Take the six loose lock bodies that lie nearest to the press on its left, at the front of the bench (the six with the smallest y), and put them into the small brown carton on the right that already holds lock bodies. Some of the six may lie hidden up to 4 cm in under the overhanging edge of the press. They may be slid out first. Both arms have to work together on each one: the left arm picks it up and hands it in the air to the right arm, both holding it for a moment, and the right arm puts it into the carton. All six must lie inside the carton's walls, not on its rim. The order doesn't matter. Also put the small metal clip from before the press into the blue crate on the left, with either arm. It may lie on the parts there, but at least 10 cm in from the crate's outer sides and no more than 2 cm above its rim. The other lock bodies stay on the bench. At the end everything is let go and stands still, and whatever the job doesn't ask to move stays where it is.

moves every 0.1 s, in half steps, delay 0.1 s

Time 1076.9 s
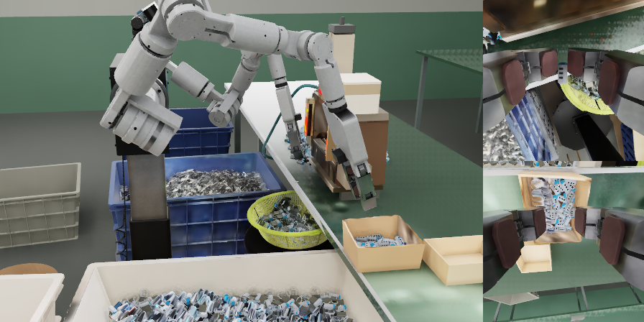C520 R587652578533593514485491598052e474529539 L560676730526595485484489402017e492633784

L508498497
L505498493500496500500
L503498492498494500500
L505498491e506484513
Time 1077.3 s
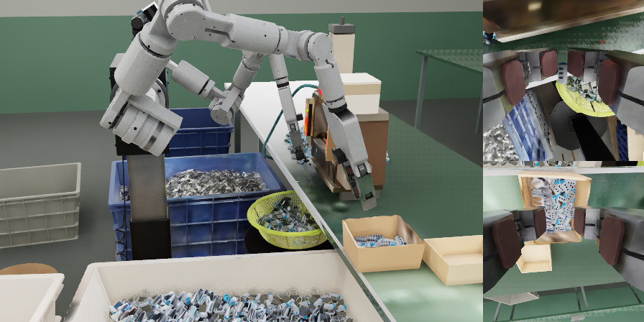C520 R587652578533593514485491598052e474529539 L561676729526595486488488401017e494630786

L505500493500498502500e508478517
L504498501
L503498496500496500500
L503500494
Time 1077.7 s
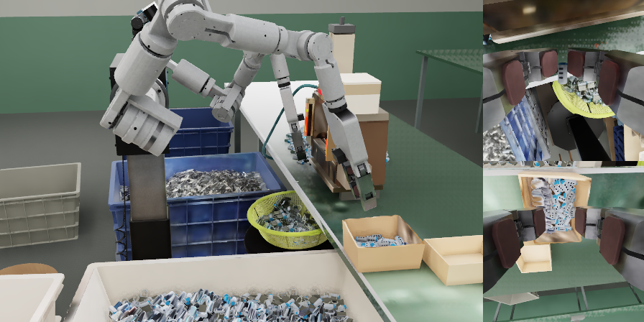C520 R587652578533593514485491598053e474529539 L562676727526596486490488401017e495627787

L503500494e504488511
L503498494498498502500e504484515
hold
L502500498
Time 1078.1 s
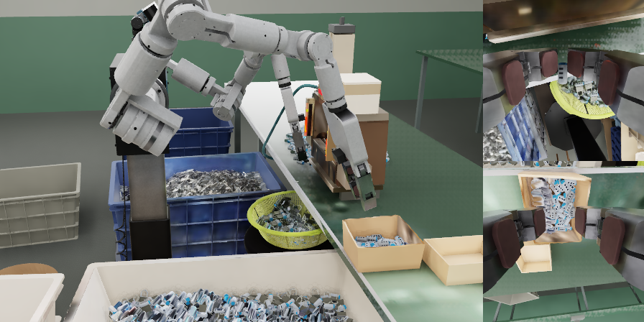C520 R587652578533593514485491598052e474529539 L562676725526596485491487401017e495626788

L503500496500498500500
L503498496
L503498494500498500500
L503500494e503486507
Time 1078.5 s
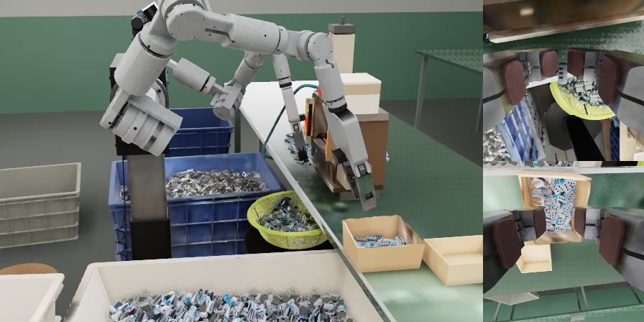C520 R587652578533593514485491598051e474529539 L563676726525596486493487401017e495625788

L503500496500498502500e505486509
L504498501
hold
hold
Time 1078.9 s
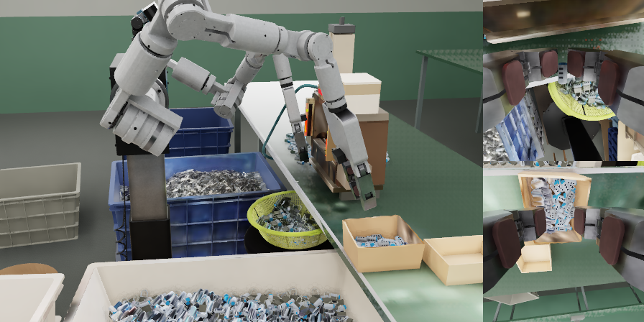C520 R587652578533593514485491598052e474529539 L563676725525596486494487401017e496623788

hold
hold
hold
hold
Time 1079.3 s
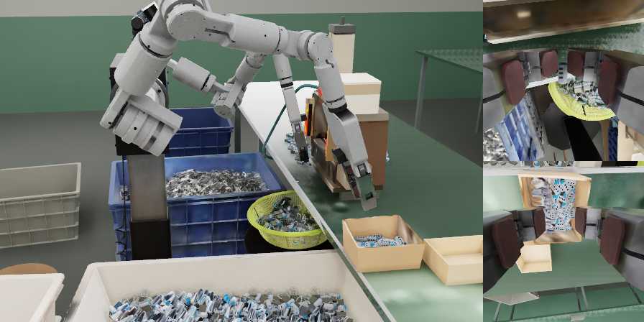C520 R587652578533593514485491598053e474529539 L563676725525596486494487401017e496623788

hold
hold
hold
hold
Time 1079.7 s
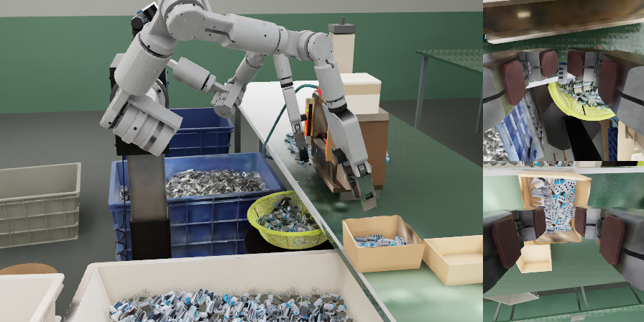C520 R587652578533593514485491598052e474529539 L563676725525596486494487401017e496623788

hold
hold
hold
hold
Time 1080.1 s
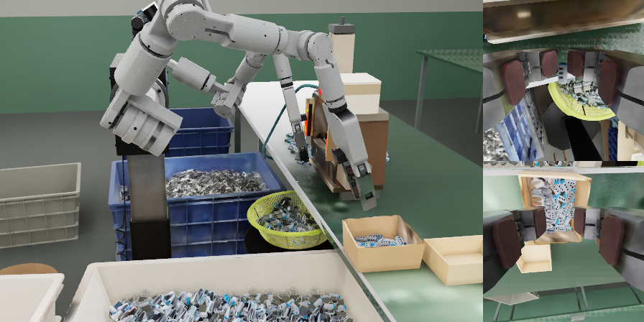C520 R587652578533593514485491598052e474529539 L563676725525596486494487401017e496623788

hold
hold
hold
hold
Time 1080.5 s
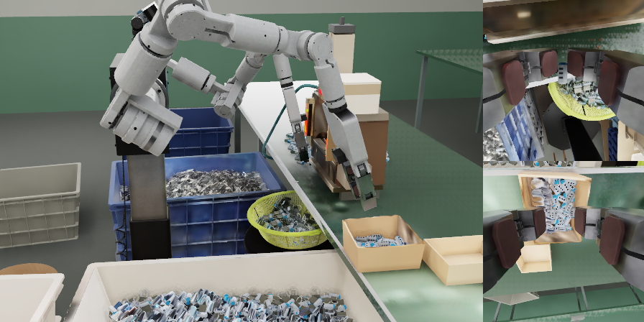C520 R587652578533593514485491598053e474529539 L563676725525596486494487401017e496623788

hold
hold
hold
hold
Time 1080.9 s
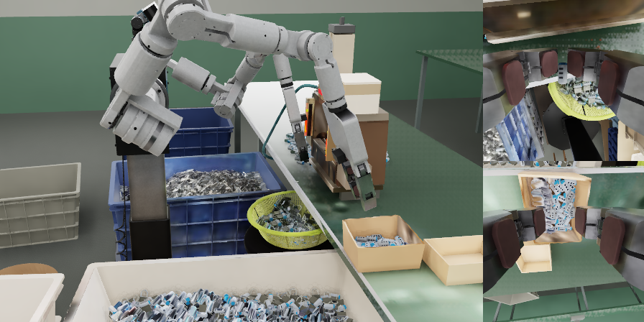C520 R587652578533593514485491598052e474529539 L563676725525596486494487401017e496623788

hold
hold
R498508512500498500500e504502501
R491526545505490505500e518508505
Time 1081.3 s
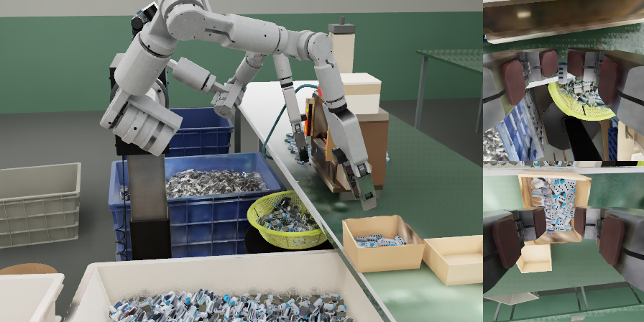C520 R587653579533593514485491598051e475530540 L563676725525596486494487401017e496623788

R479546590513482510500e537518509
R469564631519476511500e553528512
R453578669526470514500e566540516
R437584695532468517500e580554520
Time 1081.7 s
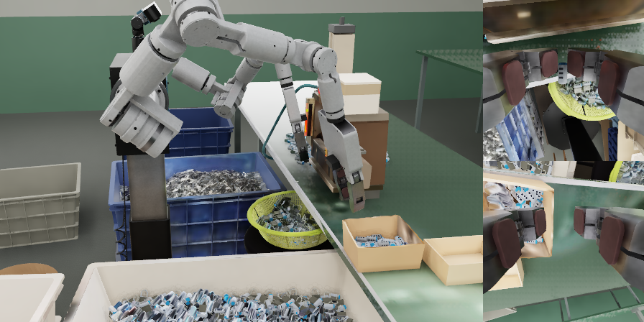C520 R581663601523593528471479593052e483534541 L563676725525596486494487401017e496623788

R422580717538468520500e588568523
R410568729544468519500e592582523
R405552733550472517500e588594523
R406534727552480518500e583606524
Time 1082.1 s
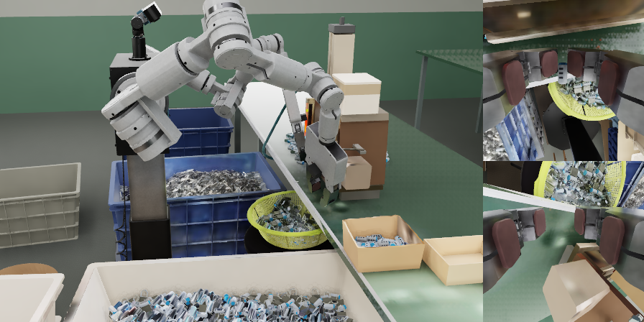C520 R564678648502581559454448572053e501549546 L563676725525596486494487401017e496623788

R414514716552486516500e573616523
R426498699552494516500e564622521
R447488672548502515500e551624522
R466482647544508515500e540624518
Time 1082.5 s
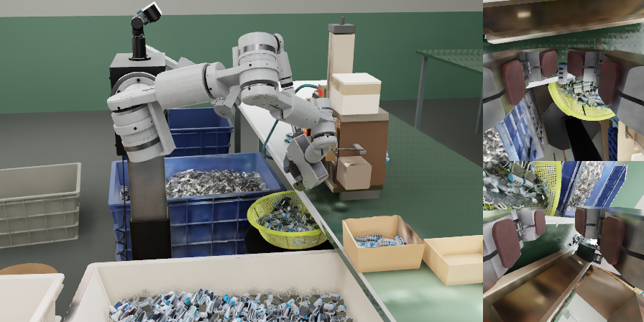C520 R548679693489552585456421542052e515573550 L563676725525596486494487401017e496623788

R486482623540514514500e528622516
R500490597534516513500e518616515
R513496577528518514500e508606513
R520502557520518513500e501590510
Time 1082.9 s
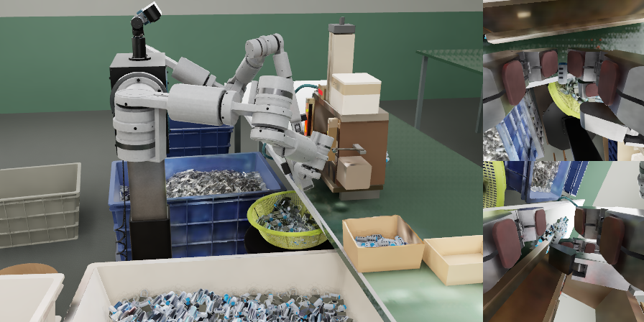C520 R547675718495524597466408521051e521597553 L563676725525596486494487401017e496623788

R519506539515516510500e497572506
R515506524511512508500e495552505
R510506514507508505500e497530504
R503504505e500512502
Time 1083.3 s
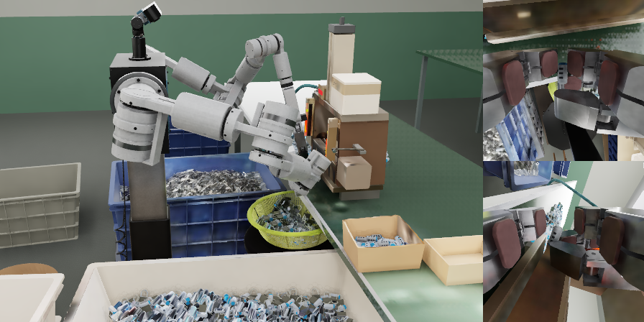C520 R551676726504514599474405515052e521611555 L563676725525596486494487401017e496623788

hold
hold
hold
hold
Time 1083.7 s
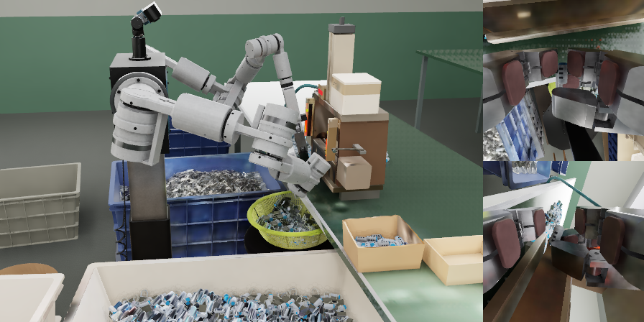C520 R551676726505513599475404514053e520612555 L563676725525596486494487401017e496623788

hold
hold
hold
hold
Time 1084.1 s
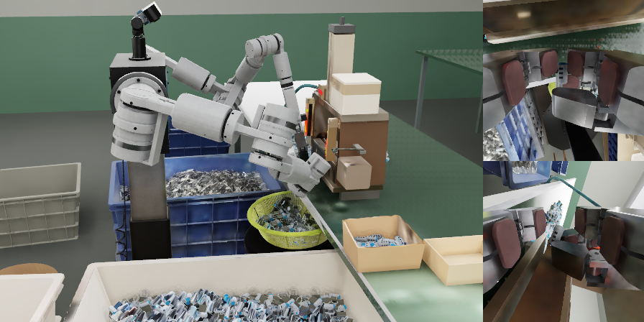C520 R551676726505513599475404514052e520612555 L563676725525596486494487401017e496623788

hold
hold
hold
hold
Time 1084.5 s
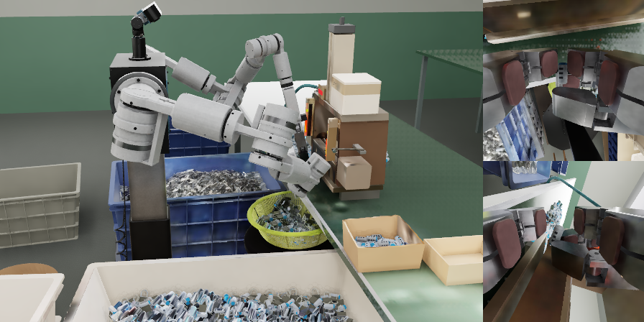C520 R551676726505513599475404514052e520612555 L563676725525596486494487401017e496623788

hold
hold
hold
hold
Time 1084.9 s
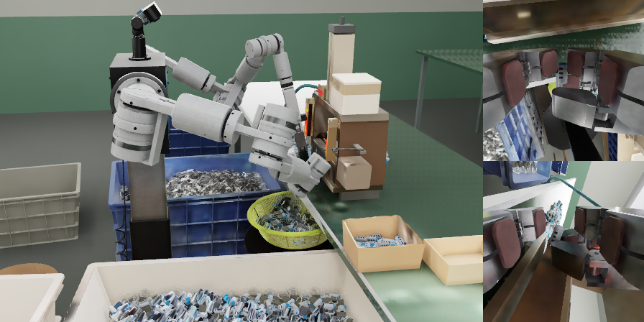C520 R551676726505513599475404514053e520612555 L563676725525596486494487401017e496623788

hold
hold
hold
hold
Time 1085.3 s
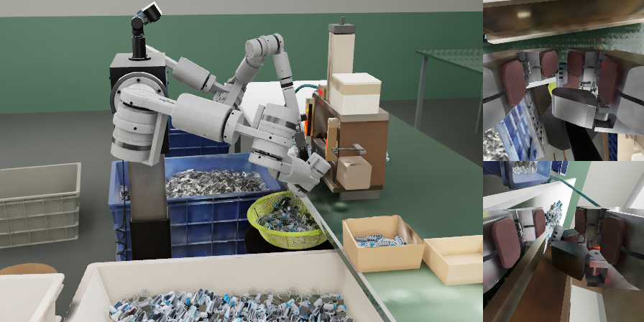C520 R551676726505513599475404514052e520612555 L563676725525596486494487401017e496623788

R502500500
R504498501
R506498499
R506500499
